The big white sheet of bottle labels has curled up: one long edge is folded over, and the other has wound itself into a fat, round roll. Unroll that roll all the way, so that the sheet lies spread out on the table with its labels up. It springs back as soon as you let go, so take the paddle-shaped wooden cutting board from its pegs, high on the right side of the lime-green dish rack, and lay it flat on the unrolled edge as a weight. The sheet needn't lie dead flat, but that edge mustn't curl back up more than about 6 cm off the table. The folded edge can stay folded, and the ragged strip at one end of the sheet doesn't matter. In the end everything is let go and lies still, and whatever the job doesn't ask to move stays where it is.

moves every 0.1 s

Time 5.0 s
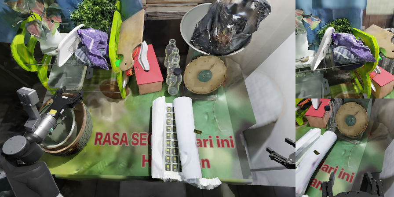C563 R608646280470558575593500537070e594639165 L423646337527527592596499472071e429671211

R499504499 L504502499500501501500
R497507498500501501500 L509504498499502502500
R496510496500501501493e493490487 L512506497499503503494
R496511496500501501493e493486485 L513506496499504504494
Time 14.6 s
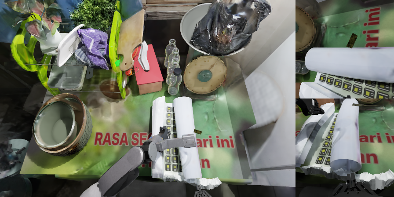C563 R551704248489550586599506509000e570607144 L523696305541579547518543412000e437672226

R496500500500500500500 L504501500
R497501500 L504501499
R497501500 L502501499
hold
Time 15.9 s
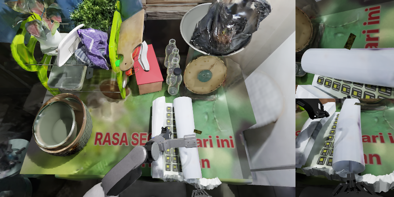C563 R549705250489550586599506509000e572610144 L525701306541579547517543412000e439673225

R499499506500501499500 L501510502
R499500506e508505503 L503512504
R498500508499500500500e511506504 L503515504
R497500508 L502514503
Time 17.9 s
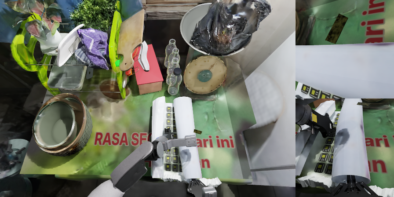C563 R548708258490553584600506508000e579619148 L530720310540579547517543412000e443673225

R500502503e510504505 L501504501e496499506
R498500504 L501503500e495499507
R500500503 L498503502
R500501503 L499504501
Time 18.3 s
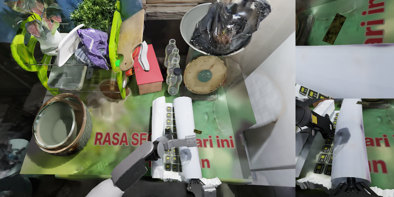C563 R547708259490554584600506508000e581620149 L531721310541579547518543412000e442673226

R500501503 L499504501
R500501503e509504505 L500504501
R500501502e510503505 L500504500
R499502502 L499505499e496499506
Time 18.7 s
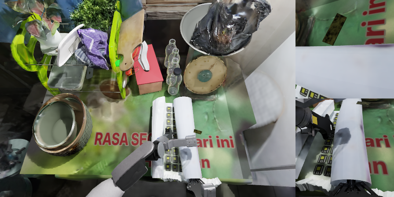C563 R547709260490553584600506508000e583622150 L532722311541578547518544412000e442673227

R499502502 L498506499e495499506
R500502503 L497506499
R500502503499500500500 L497507499
R500501502e508503505 L497508499
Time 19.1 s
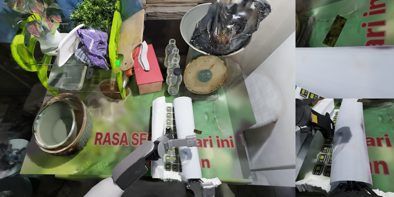C563 R547710261490554583600506508000e583623150 L532722311542578547518544412000e441673228

R500499502e508502504 L496508498
L496507497
L496507497
L496507497
L496507497
L496507497
L496507497
L496507497
R506500501 L496510497
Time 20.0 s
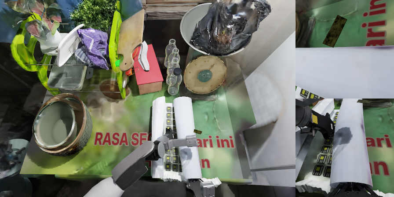C563 R547710261490554583599507507000e585623151 L532722311542577548518545412000e442673228

R512500501 L496513497
R513500501 L496514497
R513501500499499499500 L495514496498500502500
R514501500 L494513495497500502500
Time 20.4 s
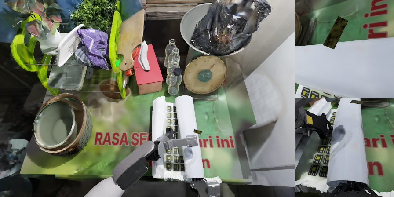C563 R552710262490555583599507508000e588622152 L533722312543576549518546413000e442673228

R516501500498500499500 L493513494497500502500e494499504
R516500500 L493513494497500503500e494499505
R515500500e513492506 L493513494497500503500
R516501500499499500500e514492506 L493513494497500502500
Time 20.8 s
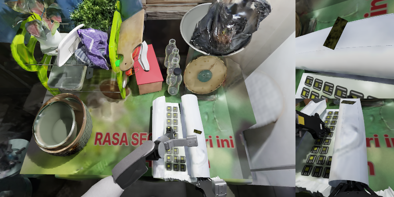C563 R558710262490556582599507507000e591619153 L533722312542576549518546413000e441672229

R510501499 L493514494497500502500
R511500499 L493514494497500502500
R513500499499500499500 L493513494497500502500
R516501500 L493513494497500503500
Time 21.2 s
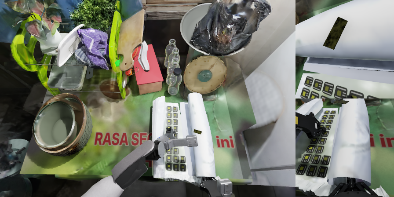C563 R563710262490557582599507507000e594617154 L533722312543576549518546413000e441672229

R516501500498500499500 L493514494497499503500
R516501500 L493514494497499502500
R516500499498499499500 L493513494497500502500e493498505
R516501499 L493513494497500502500e492498506
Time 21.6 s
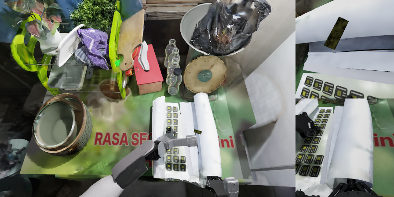C563 R568710262490559580599507507000e596615155 L533722312543576549518546413000e440672230

R512501499 L493513494497500503500
R512501499498500500500e495497496 L493513494497500503500
R515501499e493497495 L493514494497500503500
R518501500 L493514494497500502500
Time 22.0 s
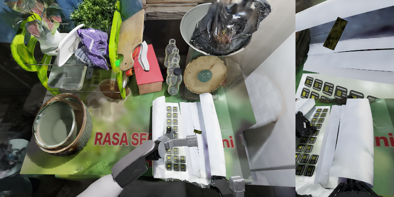C563 R573710262489560580599508508000e596613155 L533722312542576549518546413000e440672231

R518502499498500499500 L493513494497500502500
R517502499 L493513494497500502500
R517502500e490501494 L492513494497499502500
R516502500498500499500e486504491 L492513494497499502500
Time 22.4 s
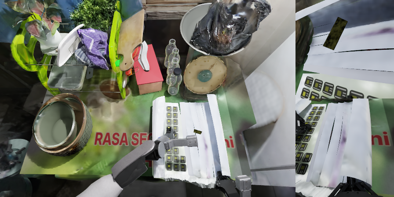C563 R579710262489562578599508508000e595613154 L533722312543576549518546413000e440672231

R515501501 L493514494497500502500
R513500502 L493514494497500503500
R514503501498500500500e491506495 L492513494497500503500
R516503502e488509495 L492513494497499502500
